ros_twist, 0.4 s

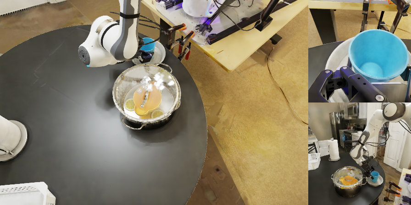R 335 13 56, -82 0 -57, 0 100 0, 71. Camera 768 547 904, -29 -33 -90, -74 67 0

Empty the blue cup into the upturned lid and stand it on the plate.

twist: {linear: {x: -0.001, y: 0.001, z: 0.002}, angular: {x: 0.00, y: 0.00, z: 0.00}}
gripper: {position: 0.031}
